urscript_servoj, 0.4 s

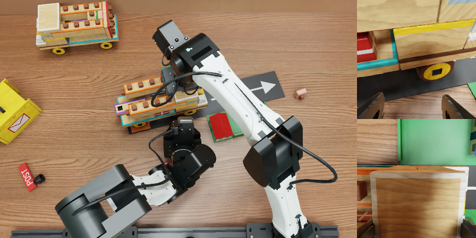R joints 36 129 125 -74 4 21, 401 18 150, 22 5 -97, 24 -97 0, 63. L joints -55 103 33 29 -49 -33, 307 22 65, 90 1 -43, 1 -100 0, 54. Camera 31 40 899, 34 -1 -94, -2 -100 0
servoj([0.6233, 2.2523, 2.1757, -1.2984, 0.0778, 0.3647]) # right
rq_move(84) # right
servoj([-0.9666, 1.7997, 0.5786, 0.5028, -0.8473, -0.5750]) # left
rq_move(109) # left

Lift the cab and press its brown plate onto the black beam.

servoj([0.6266, 2.2049, 2.1189, -1.2601, 0.0822, 0.3776]) # right
rq_move(196) # right
rq_move(107) # left
